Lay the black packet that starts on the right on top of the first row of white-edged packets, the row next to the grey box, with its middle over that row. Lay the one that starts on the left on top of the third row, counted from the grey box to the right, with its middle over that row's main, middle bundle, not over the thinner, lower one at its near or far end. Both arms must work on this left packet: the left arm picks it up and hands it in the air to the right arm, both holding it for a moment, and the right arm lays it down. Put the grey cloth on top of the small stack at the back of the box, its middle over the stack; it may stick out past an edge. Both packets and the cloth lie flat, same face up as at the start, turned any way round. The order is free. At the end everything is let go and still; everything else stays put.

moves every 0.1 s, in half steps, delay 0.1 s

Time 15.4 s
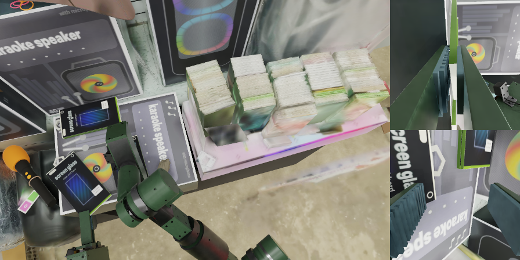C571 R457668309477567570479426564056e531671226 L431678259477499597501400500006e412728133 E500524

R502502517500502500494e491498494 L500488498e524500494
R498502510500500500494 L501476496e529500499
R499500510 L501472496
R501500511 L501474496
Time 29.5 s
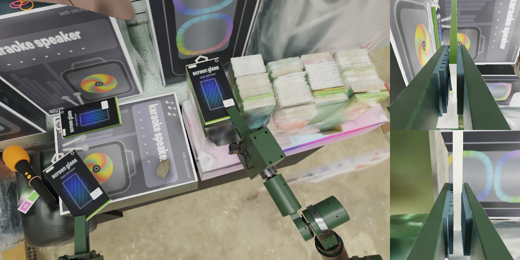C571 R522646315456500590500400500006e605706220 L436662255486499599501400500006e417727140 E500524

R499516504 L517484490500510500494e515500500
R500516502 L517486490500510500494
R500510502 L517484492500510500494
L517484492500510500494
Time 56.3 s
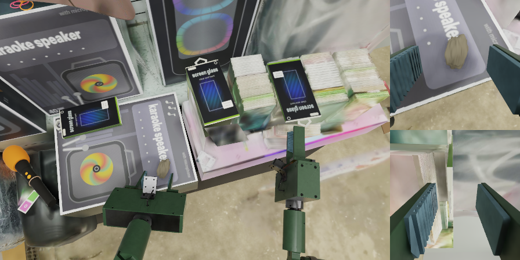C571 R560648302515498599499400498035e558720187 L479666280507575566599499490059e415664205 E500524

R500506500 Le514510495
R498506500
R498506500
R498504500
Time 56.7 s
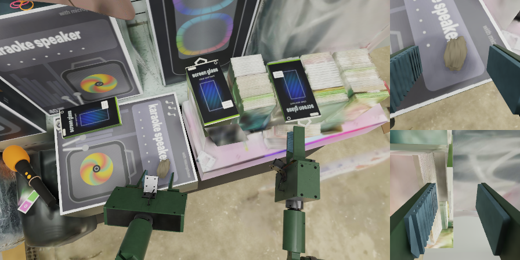C571 R560648302515498599499400498035e558720187 L479666280507574567599500489059e416665204 E500524

R500506502
R500506502e516504508
R498504500
R498506500
R500506500
R500504500
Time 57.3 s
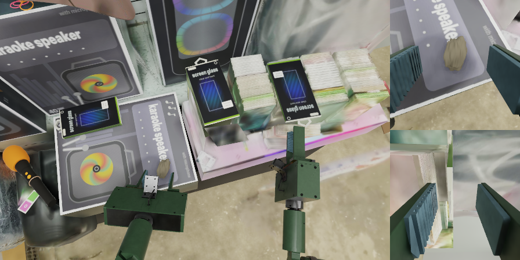C571 R560648302515498599499400498035e559720187 L479666280507574567599500489059e416665204 E500524

R500506500
R498506500
R498504500 L501506504500504502500
R500504502 L501512511500510502500
R500506502 L501516513500512500500
R498506500 L499516514500510500500
R498506500 L501516513500512500500
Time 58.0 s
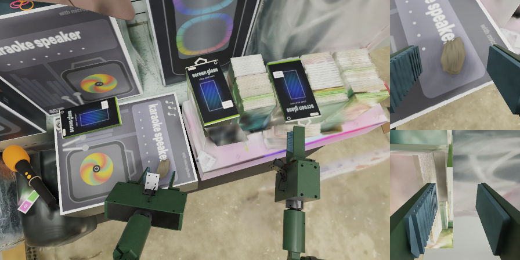C571 R560648302515498599499400498035e559720187 L480668282511574566598501482059e414666204 E500524

R500506500 L501516513500512500500
R500504500 L500516515500510500500e495516495
R498506500 L500516515500512500500e495516495
R498506501 L501516511500510500500
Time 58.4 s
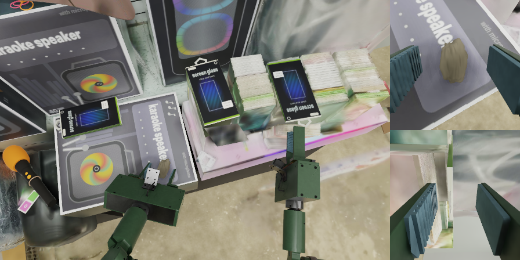C571 R560648302515498599499400498035e559720187 L480671285518574565596501472059e412669203 E500524

R500504500 L501514513500508500500
R500506500 L503516513
R500506502 L503516513
R498506500 L503514513
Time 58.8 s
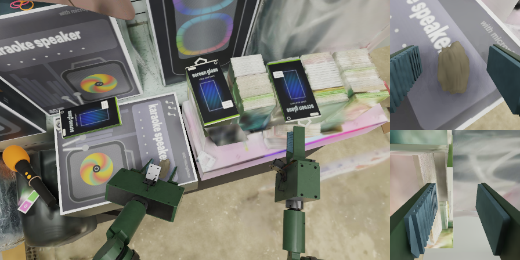C571 R560648302515498599499400498035e559720187 L480674288520574564595501469059e411670203 E500524

R498506500 L503514511
R500506500 L502508507
R500506500
R500506502 L500500500500500500494
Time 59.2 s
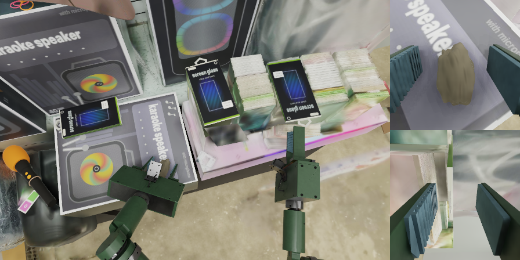C571 R560648302515498599499400498035e559720187 L481677290520574564595501469059e411670203 E500524

R500504502 L500500500500500500494
R498504500 L500500500500500500488
R498506500 L500500500500500500488
R500506500 L500500500500500500488
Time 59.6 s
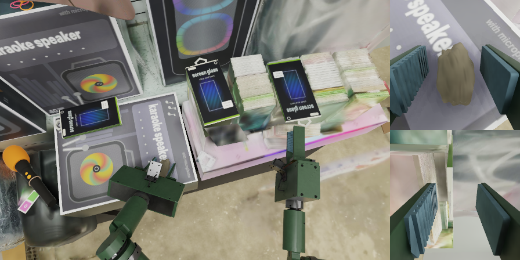C571 R560648302515498599499400498035e559720187 L481677290520574564595501469045e411670203 E500524

R500506500 L500500500500500500488
R498506500 L500500500500500500488
R498504500 L500502500500500500488
R500506500 L500500500500500500488
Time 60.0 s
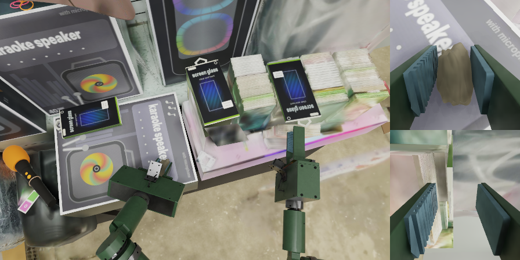C571 R560648302515498599499400498035e559720187 L481677290520574564595501469028e411670203 E500524

R500506502 L500500500500500500488
R500506502 L500500500500500500488
R500506500 L500500500500500500494
R498504500 L500500500500500500494
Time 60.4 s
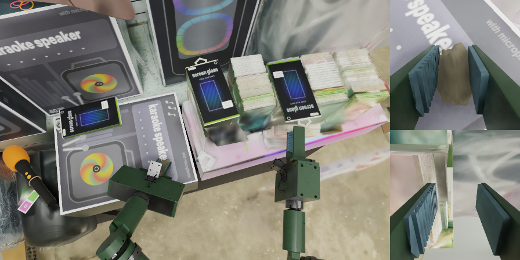C571 R560648302515498599499400498035e559720187 L481677290520574564595501469024e411670203 E500524

R498506500 L500500500500500500494
R500506500 L500500500500500500504
R500504500
R498506500
R500506502 L500488500
R500504500 L500476500
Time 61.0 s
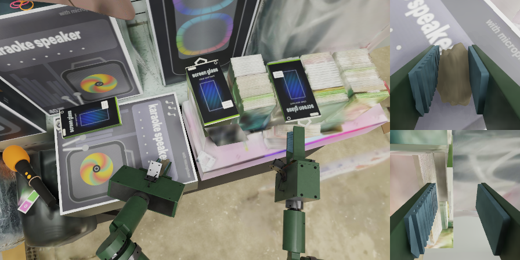C571 R560648302515498599499400498035e559720187 L481676290520574564595501469025e411670203 E500524

R500504500 L500472500
R500506500 L500472500
R498506500 L502472500
R498506500 L502472500
